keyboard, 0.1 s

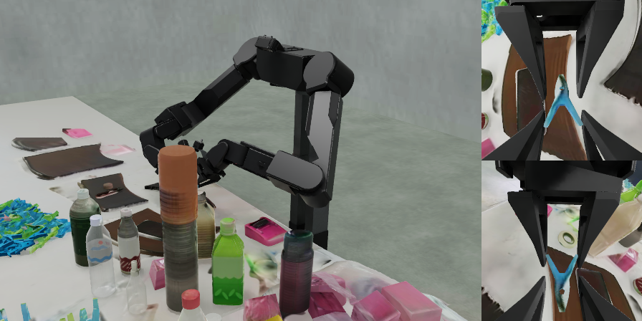R -181 662 1603, 66 41 -63, -50 -38 -78, 35. L -150 661 1585, -67 74 10, 53 38 76, 38. Base. Camera 800, 0 34 94, 100 0 0

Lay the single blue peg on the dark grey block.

R> a1 f1 x1 L> x11
